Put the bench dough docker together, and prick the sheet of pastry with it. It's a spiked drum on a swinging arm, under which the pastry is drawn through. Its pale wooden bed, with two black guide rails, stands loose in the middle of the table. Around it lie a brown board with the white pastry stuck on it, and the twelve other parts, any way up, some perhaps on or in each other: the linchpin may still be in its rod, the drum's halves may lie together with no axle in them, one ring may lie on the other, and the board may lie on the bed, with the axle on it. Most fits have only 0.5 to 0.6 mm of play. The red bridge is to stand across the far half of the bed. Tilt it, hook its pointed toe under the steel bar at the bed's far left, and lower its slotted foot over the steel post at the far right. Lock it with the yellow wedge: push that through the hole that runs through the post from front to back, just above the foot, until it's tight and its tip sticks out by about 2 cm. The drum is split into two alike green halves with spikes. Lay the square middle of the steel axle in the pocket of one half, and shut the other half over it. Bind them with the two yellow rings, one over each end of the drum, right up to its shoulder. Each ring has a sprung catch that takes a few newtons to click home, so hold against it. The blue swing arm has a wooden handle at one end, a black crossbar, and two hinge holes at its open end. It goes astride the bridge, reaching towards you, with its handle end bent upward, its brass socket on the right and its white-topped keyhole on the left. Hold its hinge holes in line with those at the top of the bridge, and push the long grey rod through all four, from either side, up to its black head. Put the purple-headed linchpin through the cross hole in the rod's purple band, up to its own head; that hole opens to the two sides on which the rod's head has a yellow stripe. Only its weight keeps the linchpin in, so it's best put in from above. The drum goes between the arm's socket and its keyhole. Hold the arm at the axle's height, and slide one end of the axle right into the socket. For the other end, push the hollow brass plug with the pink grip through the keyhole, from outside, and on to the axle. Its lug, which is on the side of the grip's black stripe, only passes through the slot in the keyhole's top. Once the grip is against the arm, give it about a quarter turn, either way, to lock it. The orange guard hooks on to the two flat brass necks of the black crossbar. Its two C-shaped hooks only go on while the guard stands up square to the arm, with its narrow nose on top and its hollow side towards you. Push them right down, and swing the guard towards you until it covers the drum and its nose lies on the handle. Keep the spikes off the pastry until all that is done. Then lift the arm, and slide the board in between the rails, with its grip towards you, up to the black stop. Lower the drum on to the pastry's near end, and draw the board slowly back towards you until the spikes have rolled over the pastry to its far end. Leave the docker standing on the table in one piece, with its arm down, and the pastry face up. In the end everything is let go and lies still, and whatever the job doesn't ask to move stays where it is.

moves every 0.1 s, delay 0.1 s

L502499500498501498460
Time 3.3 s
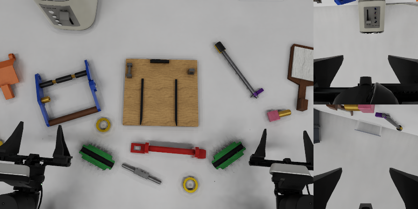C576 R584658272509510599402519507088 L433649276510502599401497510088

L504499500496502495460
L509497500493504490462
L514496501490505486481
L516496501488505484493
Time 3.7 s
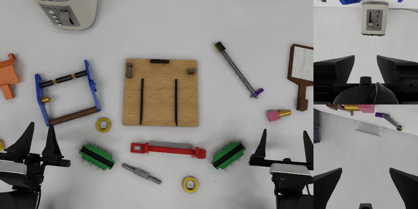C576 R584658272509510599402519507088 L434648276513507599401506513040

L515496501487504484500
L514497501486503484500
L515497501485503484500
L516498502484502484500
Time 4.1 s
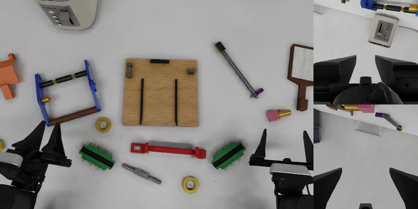C576 R584658272509510599402519507088 L440646277522520595405528516037

L516498502484502485500
L516498502484501485500
L517498502484501486500
L519498502484500486500
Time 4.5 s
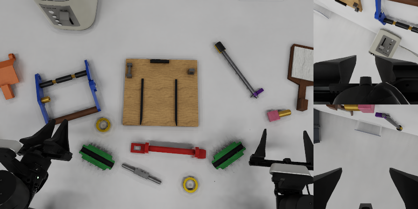C576 R584658272509510599402519507088 L446644278529535589413548510037

L519499501483499486500
L519499501483498487500
L519500502482498488500
L519500502482497489500
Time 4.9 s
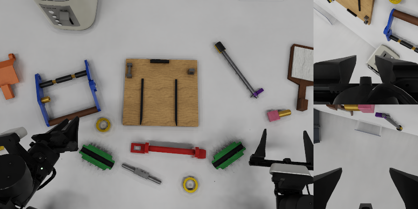C576 R584658272509510599402519507088 L453643279536548580422563497037

L521501502482496489500
L522502501481495490500
L521503501481495491500
L521504500481494492500
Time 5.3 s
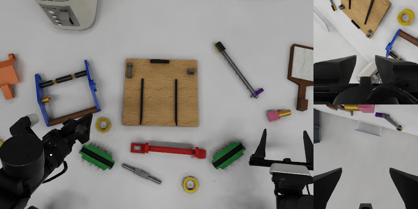C576 R584658272509510599402519507088 L461643281540561569432570478037

L523505500480493493500
L524505499480493494500
L524507498480492495500
L525508497480491497500
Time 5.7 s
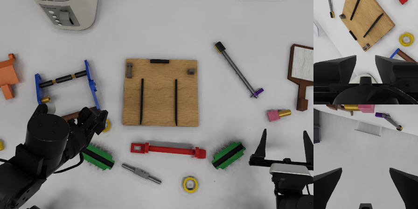C576 R584658272509510599402519507088 L470645281541573555441567456037

L525509496480490498500
L524511495481489499500
L524512494481488500500
L525514493481488502500
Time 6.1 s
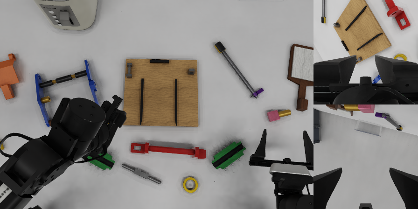C576 R584658272509510599402519507088 L481648280539583540449555434037

L525515492482487503500
L525516490482487505500
L524517488483486506500
L523520486484485508500
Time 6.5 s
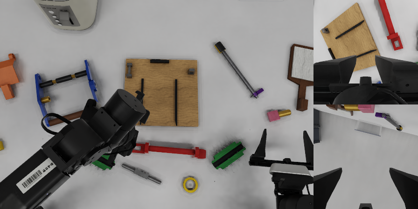C576 R584658272509510599402519507088 L492653278532591525459537416037

L523521485484485509500
L522522483485485510500
L518521483487486510500
L510516486491490509500
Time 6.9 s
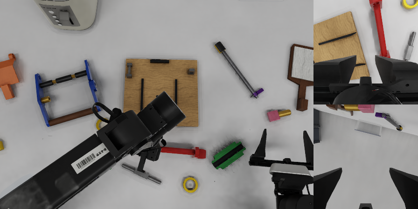C576 R584658272509510599402519507088 L503660273521597512473517405037

L506514488493491508500
L506514489494492508500
L505514489495493508500
L503512490495494508500
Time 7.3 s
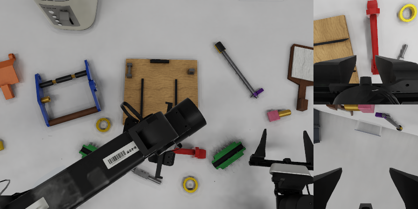C576 R584658272509510599402519507088 L508664269513599506482508402037

L501510492496495507500
L499509494497497506500
L499508494498498506500
L499508494498498506500
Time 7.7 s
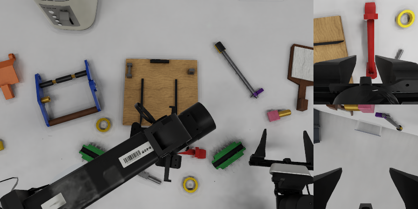C576 R584658272509510599402519507088 L510666267509600503488504401037

L499509493497498506500
L499509493497497506500
L498508494497498505500
L496506495498499504500
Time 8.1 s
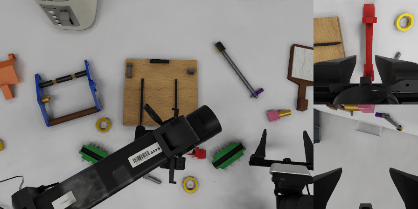C576 R584658272509510599402519507088 L511668265506600502491502400037

L495504496499500504500
L496504497499500504500
L496504497499500504500
L495505497499500504500
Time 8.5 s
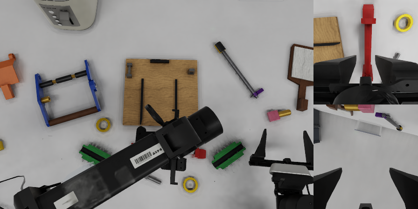C576 R584658272509510599402519507088 L511668265505600502492502400037

L496504498499501503500
L498502499
L499501499
L499500500
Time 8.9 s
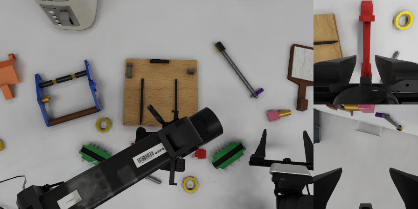C576 R584658272509510599402519507088 L510669264502600501491501400037

hold
L500507500
L500514500
L501517500
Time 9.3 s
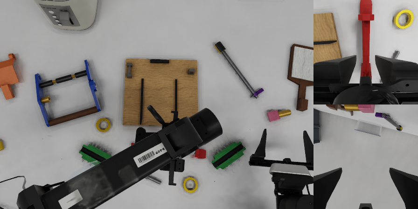C576 R584658272509510599402519507088 L510671264501600500491500400037

L502515501
L502512501
L502509501
L502508501
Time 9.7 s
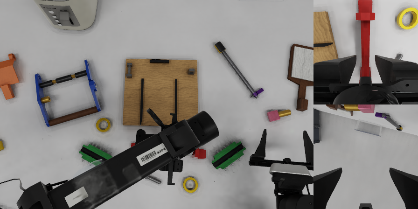C576 R584658272509510599402519507088 L510676264501600500491500400037

L502507501
L502508501
L501508500
L501507500
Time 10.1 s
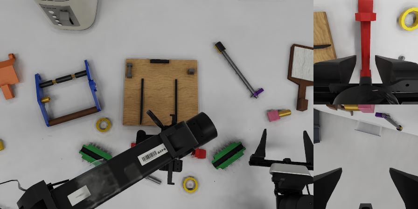C576 R584658272509510599402519507088 L510679264502600500491501400037

L502504501
L502502501
hold
hold
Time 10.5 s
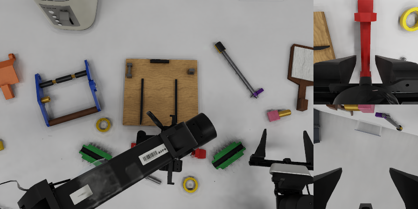C576 R584658272509510599402519507088 L510680264502600500491501400037

hold
L501501500500500499463
L500501500500500500463
L500500500500500500478
L500499500500500500485
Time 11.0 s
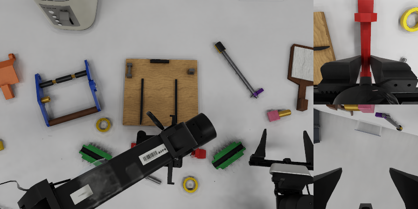C576 R584658272509510599402519507088 L510681264502600501491501400016

L500499500500500500485
L500499500500500500484
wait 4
L500495500
L500490500
L500482500
L499475499
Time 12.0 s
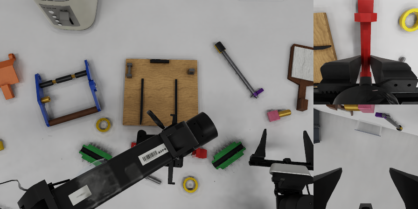C576 R584658272509510599402519507088 L510678264502600501491501400016

L498476499500506500490
L497481498500511500490
L497487499500517500490
L498490499500520500490
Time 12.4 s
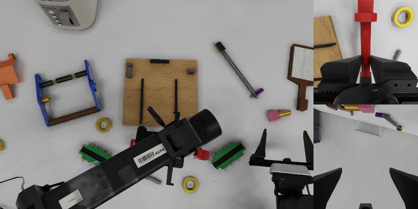C576 R584658272509510599402519507088 L510671264502600500482501402016

L498491500500522500490
L498492500500522500490
L498492500500522500490
L499492500500522500490
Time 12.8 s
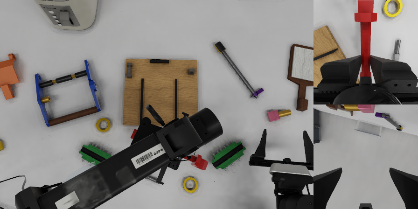C576 R584658272509510599402519507088 L510668264502600500456500410016

L499492501500522500490
L498492501500522500490
L498495501500522500490
L498496500500523500490
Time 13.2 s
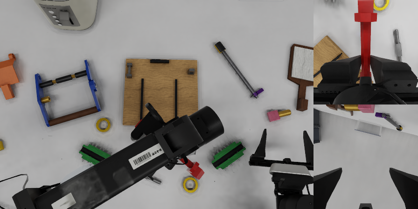C576 R584658272509510599402519507088 L511665264502600499433500426016

L499498501500523500490
L499500501500522499490
L500501502500522499490
L501502502500522499490
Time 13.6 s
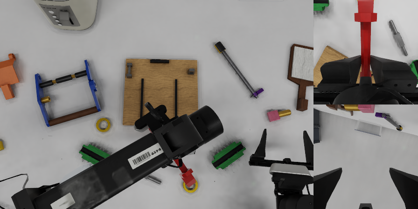C576 R584658272509510599402519507088 L510664264501600498415499447016

L501502502501522499490
L501502502501522499490
L501502502501523499490
L501502502501523498490
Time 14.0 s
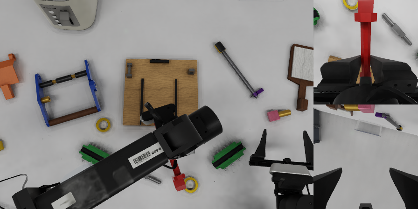C576 R584658272509510599402519507088 L510665263500600497404499473016

L501502502501523498490
L502501503501522498490
L502501503501522498490
L501502503501522498490
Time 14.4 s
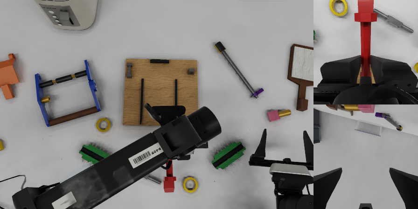C576 R584658272509510599402519507088 L510667263499600497400499501016

L501502503501522498490
L502501503501522498490
L502500503501522498490
L502501502501523498490
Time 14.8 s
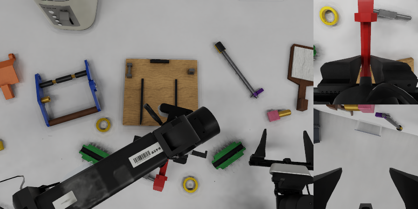C576 R584658272509510599402519507088 L510668262498600496404499528016

L502501502501523498490
L502501503501522498490
L502501503501522498490
L502501503501522498490
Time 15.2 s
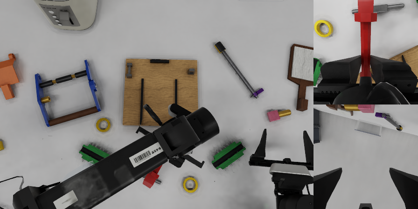C576 R584658272509510599402519507088 L510669262497600496416500554016

L502501503501522498490
L502501503501522498490
L502501503501523498490
L502501503501523497490
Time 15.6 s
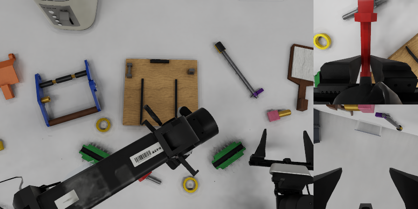C576 R584658272509510599402519507088 L510670261496600496434500575016

L502501503501522497490
L503501503501522497490
L503501502501522498490
L503501502501522498490
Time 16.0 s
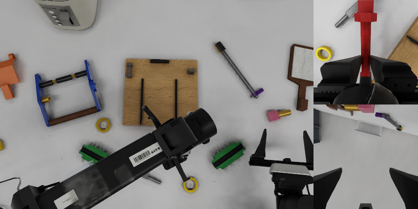C576 R584658272509510599402519507088 L509671261496600497458501591016

L503501502500523497490
L503501501500523497490
L503502501500521497490
L504503501500520497490
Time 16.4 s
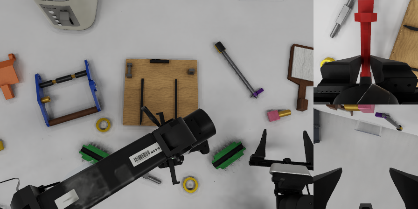C576 R584658272509510599402519507088 L508672261495600498485501599016

L504506501500514497490
L504507501500508497490
L504507501500504497490
L505506502500502497490
